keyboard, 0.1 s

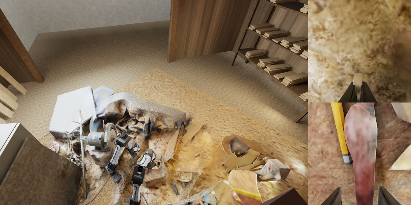R -58 1622 635, 0 100 -3, 93 -1 -36, 36. L -241 1811 860, 13 98 11, 64 0 -77, 7. Camera 1662, 0 72 70, 100 0 0

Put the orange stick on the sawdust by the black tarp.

R> f3 x1 L> f2 x5
